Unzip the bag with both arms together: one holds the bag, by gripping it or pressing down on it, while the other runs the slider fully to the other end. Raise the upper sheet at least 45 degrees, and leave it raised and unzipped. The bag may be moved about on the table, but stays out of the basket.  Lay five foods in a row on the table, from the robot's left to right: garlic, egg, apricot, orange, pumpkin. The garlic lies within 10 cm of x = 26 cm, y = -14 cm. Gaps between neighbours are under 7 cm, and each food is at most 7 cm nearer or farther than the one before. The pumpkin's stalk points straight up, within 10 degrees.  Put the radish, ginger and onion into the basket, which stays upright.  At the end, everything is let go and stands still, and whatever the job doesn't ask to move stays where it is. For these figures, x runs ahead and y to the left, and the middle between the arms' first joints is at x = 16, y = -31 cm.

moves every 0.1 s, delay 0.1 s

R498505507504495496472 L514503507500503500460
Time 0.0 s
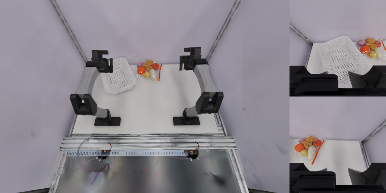C559 R570680423498568574600499504075 L420682420501569572600501498073

R495510514507490491472 L529506513500506500460
R492520525513482485485 L550511524500510500460
R487529531515476480507 L563517532499511499461
R486531538519472476500 L568520537499511500483
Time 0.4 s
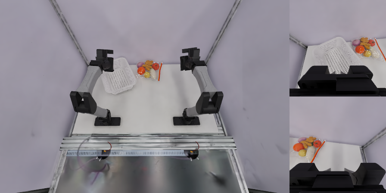C559 R568684428495561579598488515047 L434683425510569572599501485000

R485526543522470474500 L568520538500510500500
R484523548524468474500 L567517539501510500500
R483523549525467473500 L567515540501510499500
R481523547525466473500 L568516540501510499500
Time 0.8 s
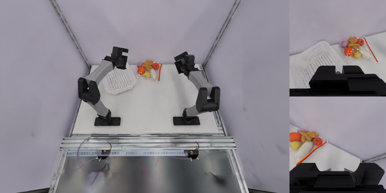C559 R565694439484548586584461537046 L457689437521570568595500470000

R481522545526466473500 L569518538501511499500
R481520544527466473500 L571521536500512500500
R481520542527466473500 L571523534499512500500
R483520540527467473500 L568523532499513500500
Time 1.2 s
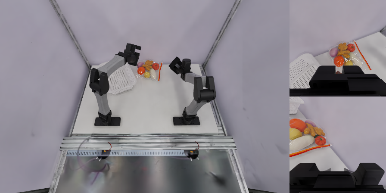C559 R559704453465535587557434550046 L480692450531568567591500458000

R483521537527467473500 L563525528498513501500
R482520537527466473500 L548531522497511502500
R481515539528466473500 L536537518495508504500
R481511538529466474500 L521546513494505505500
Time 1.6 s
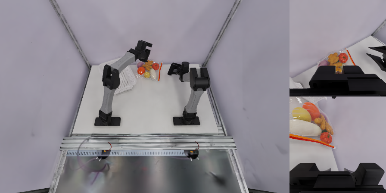C559 R556715465447529579523415547046 L499695461540564566586499449000

R481513534528467475500 L515551512494503505500
R480517527523470478500 L508550506493502505500
R480521522518473481500 L506543503495502504500
R477523516512478486500 L504535500496502503500
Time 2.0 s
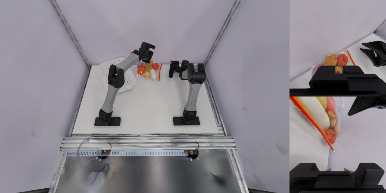C559 R551717478431523569492403524046 L502705465539567563585500448000

R476526513506481490500 L503529499498502502500
R473531511500485494500 L502532498498502502500
R471535511497486497500 L500539494496502503500
R470535508495488499500 L497543490496502503500
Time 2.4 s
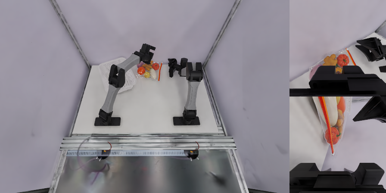C559 R546718485424522561481402512046 L503709466539567563585500448000

R471534504493489500500 L496543488497502502500
R480530497493493500500 L495539487498502502500
R488525494493495500500 L493541485496502503500
R493523493494497500500 L493541485494502504500
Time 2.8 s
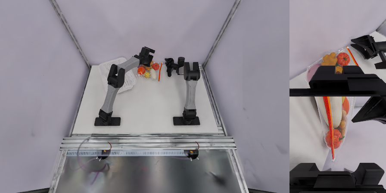C559 R540721488420522555480403511046 L503712465541563566585500448000

R494523493494497500500 L493541485492502505500
R495522494494498500500 L494541485491502506500
R495522494494498500500 L493541485491502507500
R495522494494498500500 L493542485491502507500
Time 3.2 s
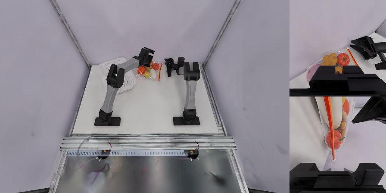C559 R540721488420523555480403511046 L503712465542561567585500447000

R495522494494498500500 L493541485491502507500
R495522494494498500500 L493541485490502507500
R495522494494498500500 L493541485490501507500
R495521494494498500500 L493541485490501507500
R495519495495498500500 L493541485490501507500
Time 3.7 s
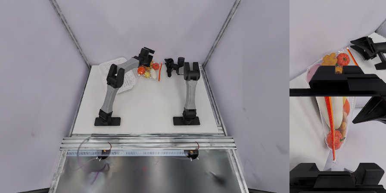C559 R540723487419524554480403512046 L503712465542561567585500447000

R496514496496499500500 L493541485490501507500
R496508497 L493541485490501507500
R496505498 L493541485490501507500
R496505498 L493540485491501506500
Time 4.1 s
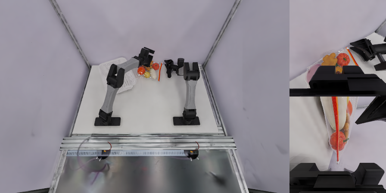C559 R540725487419525553480403514046 L503712465542561567585500447000

R497505498 L493540485491501506500
R497505498 L493540485490501507500
R497505498 L493540485490501507500
R497505498 L493540485490501507500
R497505498 L493540485490501507500
R497505498 L493540485490501507500
R498505498 L493540485490501507500
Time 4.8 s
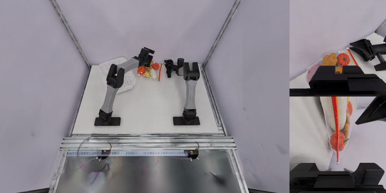C559 R539725486419525553480403515046 L503712465542561567585500447000

R499505499 L493540485490501507500
R500504499 L493540485490501507500
R500504499 L493540485490501507500
R500503499 L493540485490501507500
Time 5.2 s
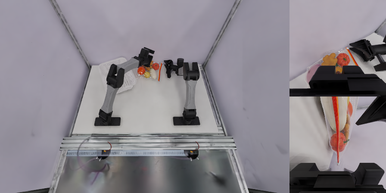C559 R539726486419525553480403515046 L503712465542561567585500447000

R500503499 L493540485490501507500
R495503499 L493540485490501507500
R489503500 L493540485490501507500
R484503500 L493540485490501507500
R483503501 L493540485490501507500
R491501502 L493540485490501507500
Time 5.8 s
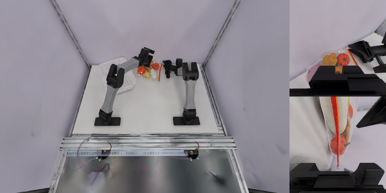C559 R534727485418526550479403515046 L503712465542561567585500447000

R499499504 L493540485490501507500
R505497505501503500460 L493540485490501507500
R507497506501503500460 L493540485490501507500
R507497505501503500468 L493540485490501507500
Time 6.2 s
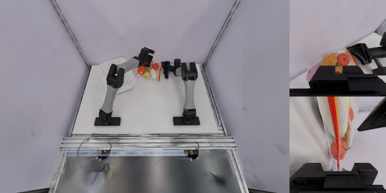C559 R532727485417526550479403515012 L503712466542561567585500447000

R507500504500503500489 L493540485490501507500
R507500504500503500490 L493540485490501507500
R507500504500503500490 L493540485490501507500
R507499504500503500490 L493539485490501507500
R507500504500503500490 L493539485490501507500
R507500504500503500490 L493539485490501507500
R507499504500503500490 L493539485490501507500
R507499504500503500490 L493539485490501507500
R507500504500503500490 L493539485490501507500
R507499504500503500490 L493539485490501507500
R507499504500503500490 L493539485490501507500
R507500504500503500490 L493539485490501507500
R507499504500503500490 L493539485490501507500
R507499504500503500490 L493539485490501507500
R507500504500503500490 L493539485490501507500
R507500504500503500490 L493539485490501507500
R507500504500503500490 L493540485490501507500
R507499504500503500490 L493540485490501507500
R507500504500503500490 L493539485490501507500
R506499504500503500490 L493539485490501507500
R506500504500503500490 L493539485490501507500
R506500504500503500490 L493539485490501507500
R507499504500503500490 L493539485490501507500
R507499504500503500490 L493539485490501507500
R507499504500503500490 L493539485490501507500
R506500504500503500490 L493539485490501507500
R506499504 L493539485490501506500
R505499504 L493539485490501506500
R505499504 L493539485490501507500
R505499503 L493539485490501507500
R505499503501502500520 L493539485490501507500
R504499503501502500520 L493539485490501507500
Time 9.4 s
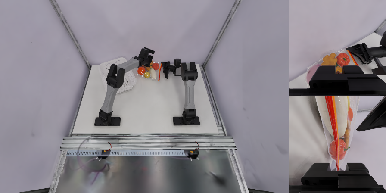C559 R532727485417526550479403515012 L503712466542560568585500447000

R503499503501502500519 L493539485490501506500
R503499502 L493539485490501506500
R502498502 L493539485489501507500
R501498501 L493539485489501507500
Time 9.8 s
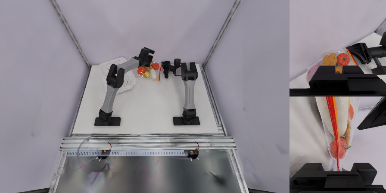C559 R533727486418526551479404516031 L503712466542560568585500447000

R501498501 L493539485489501507500
R501498501 L493539485489501507500
R504498502 L493539485489501507500
R506498502 L493539485489501507500
R505498502 L493539485489501507500
R505497502 L493539485489501507500
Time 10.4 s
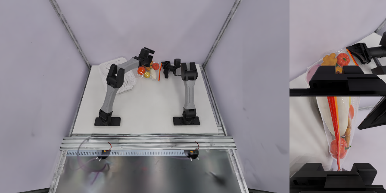C559 R533728486419526552479404517031 L503712466542560568585500447000

R504496502501500500470 L493539485489501507500
R502496501501499500470 L493539485489501507500
R503498500500500500484 L493539485489501507500
R503500500500500500489 L493539485489501507500
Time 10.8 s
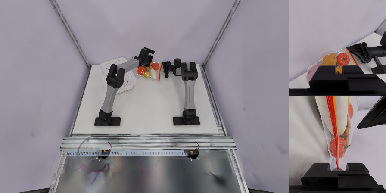C559 R533727486418525552480403515012 L503712466542560568585500447000

R503500500500500500489 L493539485489501507500
R503500500500500500489 L492539485489501507500
R503500500 L493539485489501507500
R503500500 L493539485489501507500
R503500500 L493539485489501507500
R503500500 L493539485489501507500
R503500500 L493539485489501507500
R502500500 L492539485489501507500
R502500500 L492539485489501507500
R502500500 L493539485489501507500
R503500500 L493539485489501507500
R502500500 L492539485489501507500
R502500500 L493539485489501507500
R502500500 L493539485489501507500
R502500500 L493539485489501507500
R502500500 L492539485489501507500
R502500500 L492539485489501507500
R502500500 L493539485489501507500
R502500500 L493539485489501507500
R502500500 L493539485489501507500
R502500500 L492539485489501507500
R502500500 L493539485489501507500
R502500501 L493539485489501507500
L492539485489501507500
L492539485489501507500
L492539485489501507500
L492539485489501507500
L492539485489501507500
L492539485489501507500
R499499488 L492539485489501507500
R496498475500499499490 L492539485489501507500
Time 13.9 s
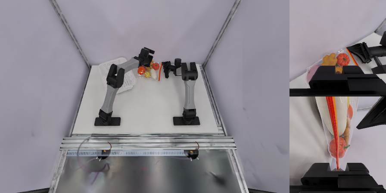C559 R533727486418525551480403515011 L503712466542560568585500447000

R493498460 L492539485489501507500
R490497453499498499490 L492539485489500507500
R487496451 L491539485489500507500
R486496452500498500490 L489540485489500507500
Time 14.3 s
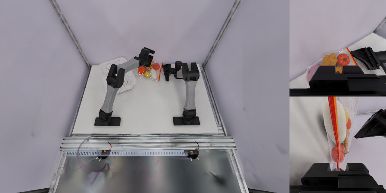C559 R532726473417525549480403515011 L504712465544560567584500446000

R486496452500498500490 L489540485489500507500
R487495452500498500490 L489540485489499507500
R487495452 L489539485489499507500
R487495452500498500490 L489539485489500507500
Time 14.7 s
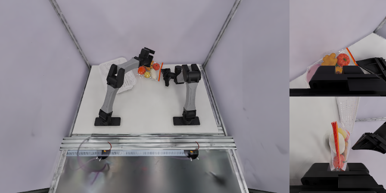C559 R529725458415525547479403514011 L504712465544560567584500446000

R488495453 L489539485489500507500
R489494453500499500490 L489540485489500507500
R489494453 L489539485489499508500
R489494453500499499490 L489539485489499508500
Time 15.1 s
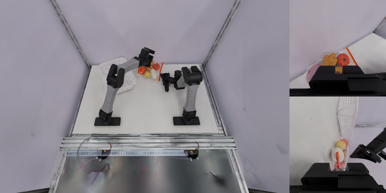C559 R526724443414525544479403513011 L504712465544560567584499446000

R489494456 L488539485489499508500
R489494457500499500490 L489539485489500508500
R490494465 L488540485489499508500
R492494472 L488539485489499508500
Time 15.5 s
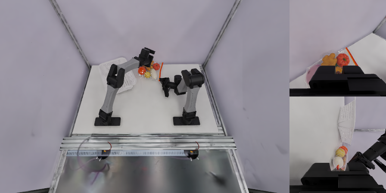C559 R524723429413525543478403513011 L504712465544560567584499445000

R493495482 L488539485489499508500
R493495485 L486540487489499508500
R490495487499497501490 L485540487489499508500
R490495487499496502490 L485539487489499508500
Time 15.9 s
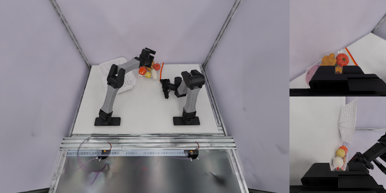C559 R525723429416526547477404513011 L506712464545559566583499444000

R490495487499496502490 L486518489489498508500
R490495487499496502490 L487496491489498508500
R491496480498504500490 L481476481489498508500
R492497473497513499490 L474458473491498506500
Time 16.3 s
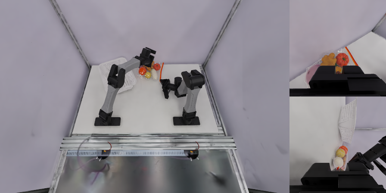C559 R525723428416527547477404513011 L505712463543565562583499444000

R494498467497521498490 L464446458495498504500
R500499469497527498490 L456433448
R505498470497530498490 L450430444502499500540
R509499468497531498490 L450430451505499498540
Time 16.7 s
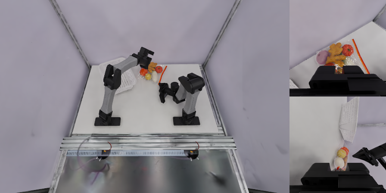C559 R522723417427531561476405520011 L493705445537576553583499444007

R510500464496531498490 L447442456504500498540
R513501461496531499490 L444457457502501500540
R515503459495530499490 L442469454499502502528
R518506456495529498490 L443474451498503503517
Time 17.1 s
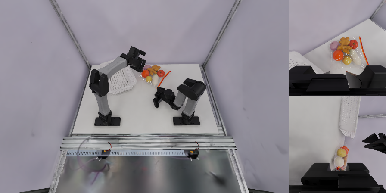C559 R519721404442533575479405525011 L475695429535578552584499445074

R518508455495526498490 L444474450497504503500
R518510454496523497490 L444473450498505502500
R514508455497520497490 L444474450498505502500
R511506455498517498490 L444476448498505503500
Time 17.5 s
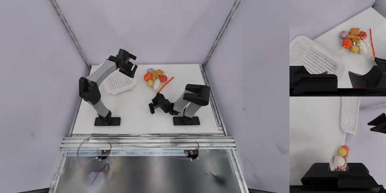C559 R518722389456535583483406531011 L457692413531584544583499444074

R505505457499515498490 L455479456498505502500
R501505459500514498490 L465482464499505502500
R493504463501515498490 L482486479501505500500
R488505466501515497490 L492489489503504500500
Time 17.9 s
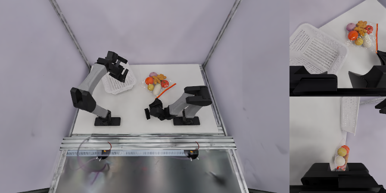C559 R513722377467536587489407534011 L444689401529588537581498442074

R484504471501516497490 L498489497505503498500
R482504475501515497490 L500487501507502498500
R481503485502515497490 L501485503507501497500
R481502493502514497490 L500485504508500497500
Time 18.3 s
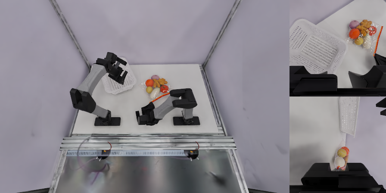C559 R502722370482534593495406533011 L444690399529589534580497440074

R481501505502514497490 L500484504508500497500
R481500515502514497490 L500484505508500497500
R487499526502512497490 L500484505508500497500
R491499530502508497490 L500484505508500497500
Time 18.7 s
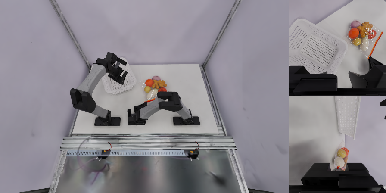C559 R492723375497531595501405531011 L444690399529589534580497440074

R498499532501504497490 L500484505508500497500
R498500533501500497490 L500484505508500497500
R496501527 L501485505508500498500
R495500520501496499490 L501487506507500498500
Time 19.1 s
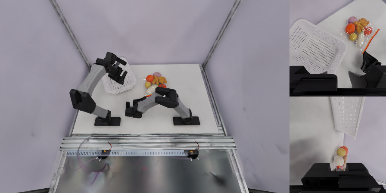C559 R495724388506529596498404529011 L444689399530589535580497440074

R490497509499495502526 L501487506507500498500
R487497501498495504526 L501487506507500498500
R488497495498496504524 L501487506507500498500
R489497493498496505500 L501487506507500498500
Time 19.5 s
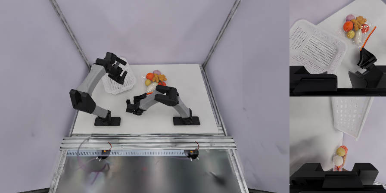C559 R494723392506527596495404527037 L444689399530589535580497440074

R489498493497497505500 L501487506507500498500
R489498493497497505500 L501488506507500498500
R492496480497497506500 L501491506505500498500
R495494467497497506500 L501494506504500499500
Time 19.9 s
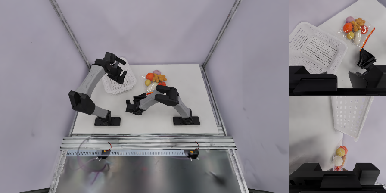C559 R494723392506527596496404527037 L443687399531587538580498439074

R506494465492501515464 L501496506
R516495467488505523464 L501496505
R529496479482511534479 L501496505
R536497487478516541500 L501497505
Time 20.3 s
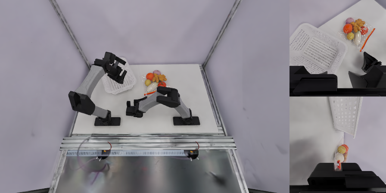C559 R497721384505534594510406534000 L443687399531587539580499439074

R539501491475518545500 L501497505
R535506492474518546500 L501497505
R530510490473517547500 L501497504
R524511488473516548500 L501497504
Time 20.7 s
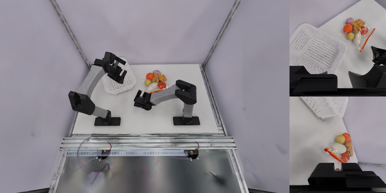C559 R514718386506555583554428544000 L444687399531587539580499439074

R518510488474515548500 L501497504
R514508487476513547500 L501497503
R507507487479509542500 L501497503
R502506486481506537500 L501497503
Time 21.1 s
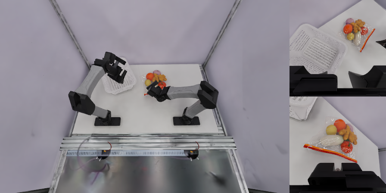C559 R527719387495572570586467539000 L444687399531587539580499439074

R495505487485503529500 L501497503
R491504487487501524500 L501497503
R487504487491498517500 L501497503
R486503488494497512500 L501497503
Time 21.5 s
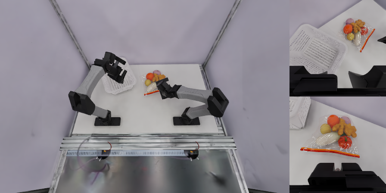C559 R530720386484577562593491535000 L444687399531586540580499439074

R486502489497496508500 L500498502
R488501491498496507500
R489501492499497506500
R490501493499497506500
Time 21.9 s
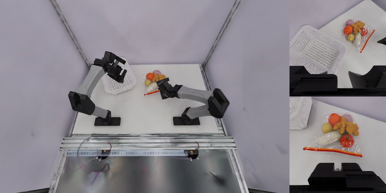C559 R529721385482578560593494536000 L444686400532586541580499439074

R491501493499497505500
R491501493499497505500
R491501493499498505500
R492501493499498505500
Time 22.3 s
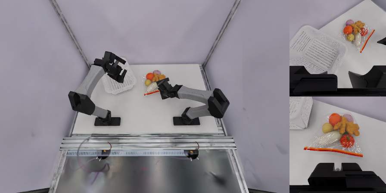C559 R529721385481578559593495536000 L444686400532586541580499439074

R492501493499498505500
R492501493499498505500
R492501493499498505500
R492500493499498505500
R493500494500498504500
R493499496500498503500
R494500497500498503500
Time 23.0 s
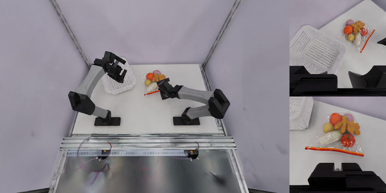C559 R528721385479578559593497536000 L444686400532586541580499439074

R494500497
R495500497
R495500497
R496500497
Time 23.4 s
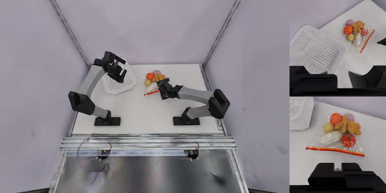C559 R528721384478578559593498537000 L444686400532586541580499439074

R496500497
R496500497
R496499497
R496499497
R493507508500497501500
R490514518500495501500
R489519524500494500500
R489518527501494500500
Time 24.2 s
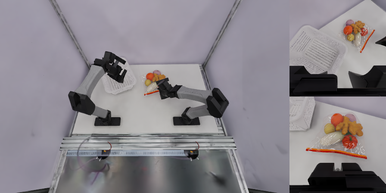C559 R527724388478579557593499538000 L444686400532586541580499439074

R486510525502494501500
R483503525502494502500
R483496525503496502500
R481489527504497503500
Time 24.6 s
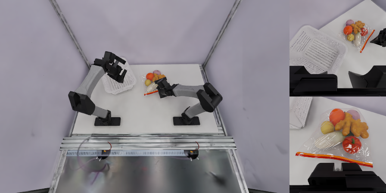C559 R525730393477580555591498541000 L444686400532586541580499439074

R482480525508497505500
R485476521511497506500
R488471519520498509500
R488465520530498514500
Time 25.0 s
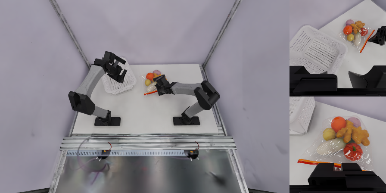C559 R521726398472575560591500542000 L444686400532586541580499439074

R488458524538499517500
R486453527541500517500
R482445532540501517500
R480436536540501518500
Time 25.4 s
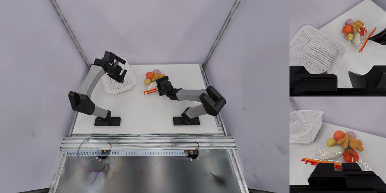C559 R520719402462549579590499544000 L444686400532586541580499439074

R478427543535502517500
R477426547529501514500
R476430551521501510500
R474430555517501508500
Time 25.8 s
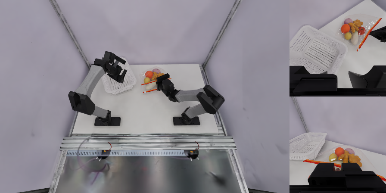C559 R514703414459520589591500542000 L444686400532586541580499439074

R472436556512500505500
R471448554507498502500
R471463555503498499500
R472476555499498497500
